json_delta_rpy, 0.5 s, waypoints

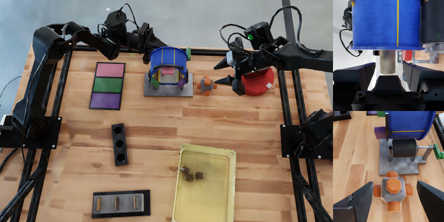R 200 -160 122, 0 77 -64, 100 0 0, 50. L 290 27 123, -31 -95 1, 0 -1 -100, 49. Camera -232 -10 863, 37 3 -93, 4 -100 -1

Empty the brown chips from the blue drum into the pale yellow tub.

{"right": {"rotation": {"roll": -0.2, "pitch": 0.0, "yaw": 0.0}, "grip": 0.65}, "left": {"position": {"x": -4.5, "y": -6.5, "z": 0.3}, "rotation": {"roll": 0.3, "pitch": -0.3, "yaw": -0.6}, "grip": 0.57}}
